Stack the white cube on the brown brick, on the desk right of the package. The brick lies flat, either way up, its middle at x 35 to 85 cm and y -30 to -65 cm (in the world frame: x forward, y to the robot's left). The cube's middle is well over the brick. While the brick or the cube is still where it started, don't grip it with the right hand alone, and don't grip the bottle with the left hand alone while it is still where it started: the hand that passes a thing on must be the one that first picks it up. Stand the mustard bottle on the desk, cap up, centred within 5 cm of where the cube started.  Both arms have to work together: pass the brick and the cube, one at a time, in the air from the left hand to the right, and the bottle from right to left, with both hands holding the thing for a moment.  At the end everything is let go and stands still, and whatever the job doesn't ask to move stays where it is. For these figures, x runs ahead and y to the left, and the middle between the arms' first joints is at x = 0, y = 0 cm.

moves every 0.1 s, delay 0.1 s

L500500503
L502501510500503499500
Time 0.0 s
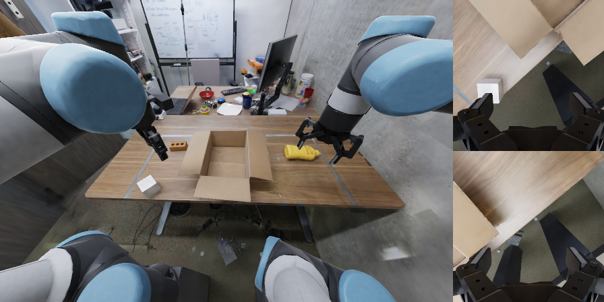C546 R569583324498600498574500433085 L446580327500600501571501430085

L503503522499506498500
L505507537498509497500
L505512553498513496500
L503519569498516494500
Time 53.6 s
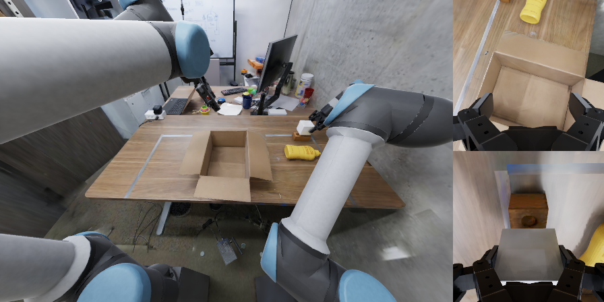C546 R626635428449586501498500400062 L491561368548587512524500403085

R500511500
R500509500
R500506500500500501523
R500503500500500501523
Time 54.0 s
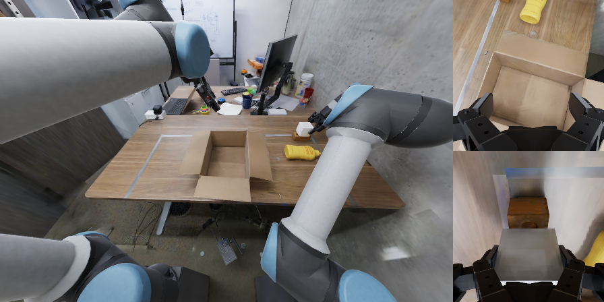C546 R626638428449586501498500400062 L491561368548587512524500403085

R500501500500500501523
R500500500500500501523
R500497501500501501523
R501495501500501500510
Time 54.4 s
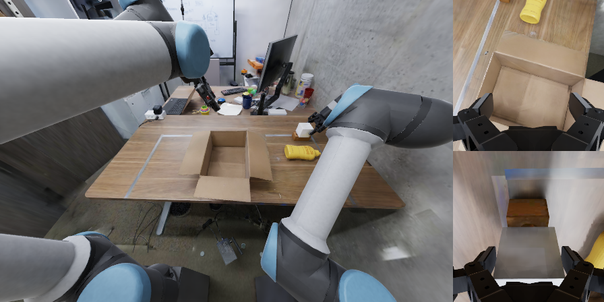C546 R626639428448585501498500400079 L491561368548587512524500403085

R503489501
R504484501
R506479501
R507475501
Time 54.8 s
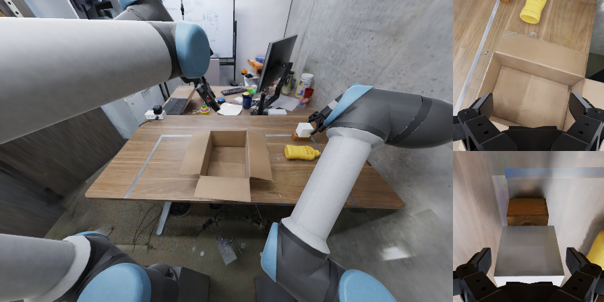C546 R627637428448585501498499400085 L491561368548587512524500403085

R507472501
R506475501
R506474501
R506474500
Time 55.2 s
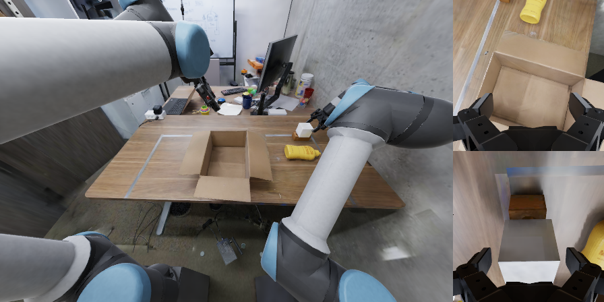C546 R628633428448585501497499400084 L491561368548587512524500403085

R507472500
R507471500
R508470501
R507474501
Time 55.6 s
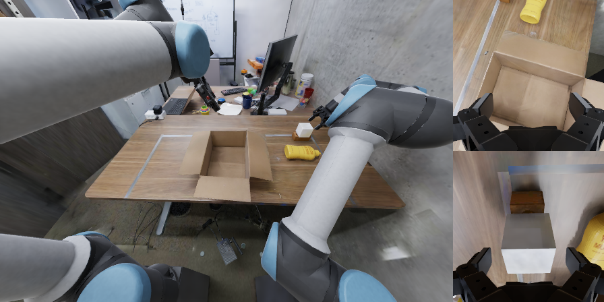C546 R629628428448585501497499400084 L491561368548587512524500403085

R505479501
R503485501
R502490500
R501493500
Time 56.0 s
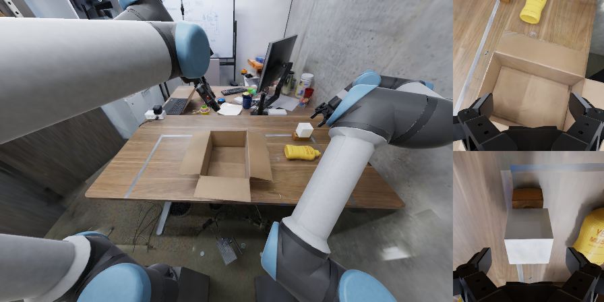C546 R631623428448585501497499400084 L491561368548587512524500403085

R501495500
R500496500
R500498500
hold
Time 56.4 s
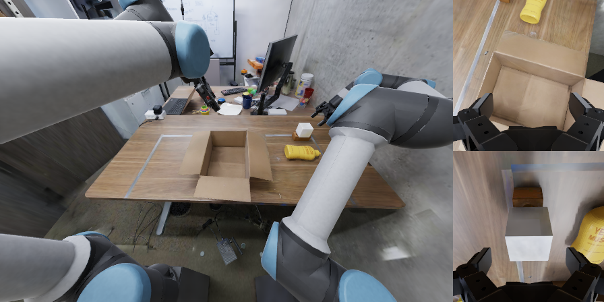C546 R631622428448585501497499400084 L491561368548587512524500403085

hold
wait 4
R501502498
R504505490
R508508479500501498500
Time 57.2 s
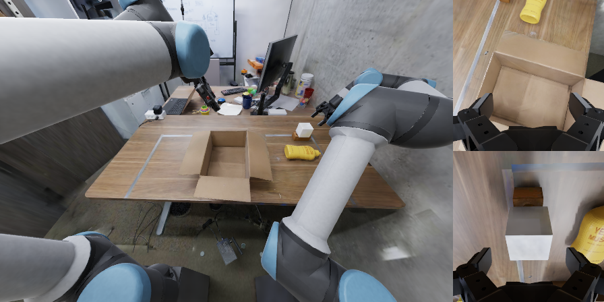C546 R631622428448586501497500400084 L491561368548587512524500403085

R512512465500501497500
R514517451500502496500
R513521438500503495500
R510525428500503494500
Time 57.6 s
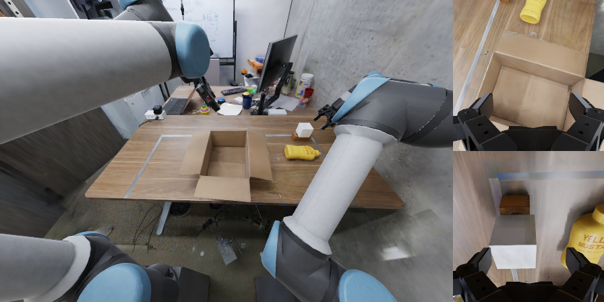C546 R633625420450587502496500400084 L491561368548587512524500403085

R505527421500504494500
R500527419500504494500
R496526422500503494500
R493523432500503495500
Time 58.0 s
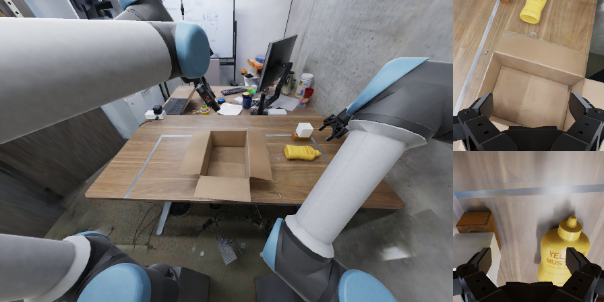C546 R635631402454589503493500400084 L491561368548587512524500403085

R493518447500502496500
R495512465
R497507479
R498503489
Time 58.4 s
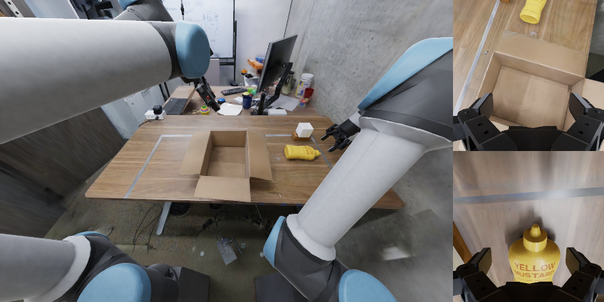C546 R634636389458590504491500400084 L491561368548587512524500403085

R499501495
R500500498
hold
hold
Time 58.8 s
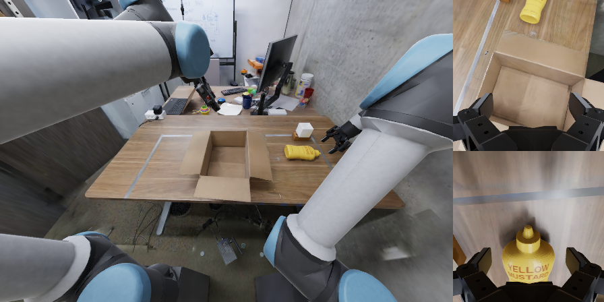C546 R633636387458591504491500400084 L491561368548587512524500403085

hold
hold
R498505501500500500468
R495511501500500500468
R493516502500500500468
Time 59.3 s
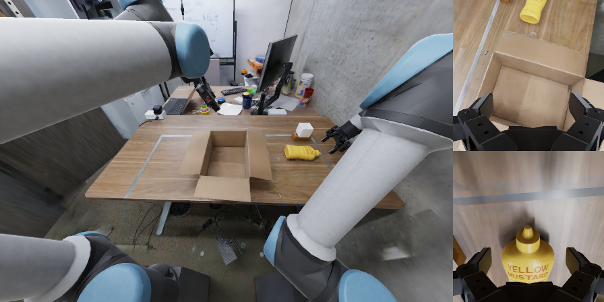C546 R634636387458591504491500400084 L491561368548587512524500403085

R491519501
R489522502499500501476
R488523501499500501489
R487525501
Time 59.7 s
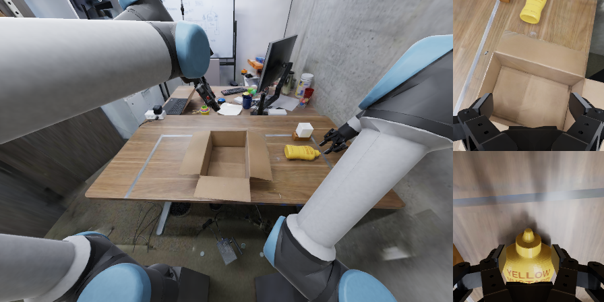C546 R632640387458591504491501400052 L491561368548587512524500403085

R487525501
R487526501
R487526502
R488524501
